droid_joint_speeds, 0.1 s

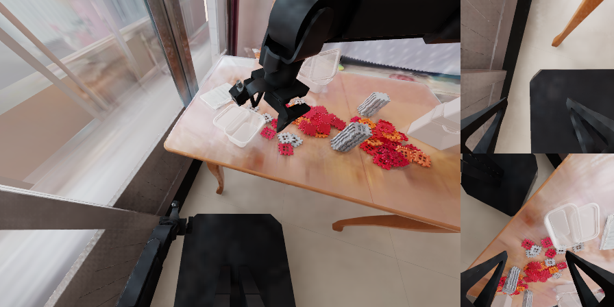R joints -101 27 101 -104 -90 44 78, 468 -69 189, 0 0 -100, 87 50 0, 99. L joints -30 -8 3 88 8 -3 -41, 251 266 -295, 30 0 -95, -1 -100 0, 99. Torso joints 120. Base. Camera 219 24 422, 50 0 -86, 0 -100 0

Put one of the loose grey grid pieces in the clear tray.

[0.00, 0.00, 0.00, 0.00, 0.00, 0.00, 0.00, 0.01, 0.00, 0.00, 0.00, 0.00, 0.00, 0.00, 0.00, 0.01, 0.000, 0.044, -0.016, 0.03]
